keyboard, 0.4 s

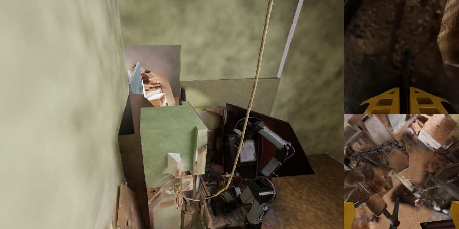R 558 819 1114, -41 86 29, 56 -1 83, 93. L 424 1188 781, -27 87 40, 83 0 56, 5. Camera 1201, 0 44 90, 100 0 0

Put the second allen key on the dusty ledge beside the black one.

L> a9 r34 s15 x5
